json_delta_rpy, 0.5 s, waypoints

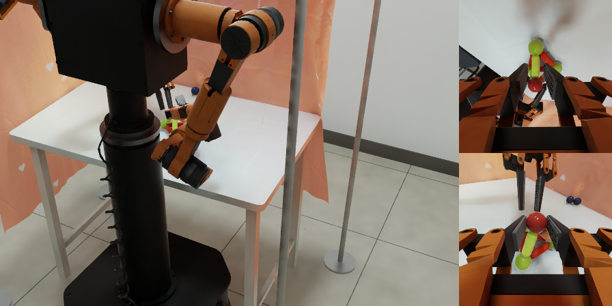R 387 112 89, 56 69 -46, 80 -59 8, 34. L 409 164 89, -36 -45 -82, 92 -34 -22, 27. Camera -1054 -867 1056, 74 39 -55, 47 -88 0

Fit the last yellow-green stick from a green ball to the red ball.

{"right": {"position": {"x": -0.9, "y": 1.1, "z": 0.7}, "rotation": {"roll": -0.1, "pitch": 0.6, "yaw": 0.0}, "grip": 0.39}, "left": {"position": {"x": 7.3, "y": 9.7, "z": 17.3}, "rotation": {"roll": 0.7, "pitch": -0.7, "yaw": 0.4}, "grip": 0.38}}
